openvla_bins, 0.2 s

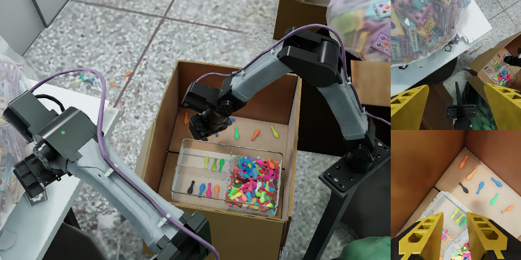R 23 0 1423, -25 30 92, 86 -37 35, 35. L -261 70 936, -28 23 93, 78 -51 36, 93. Camera 1094, 0 -60 -80

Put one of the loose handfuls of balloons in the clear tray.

123 124 146 134 135 140 99 128 128 128 128 128 128 255
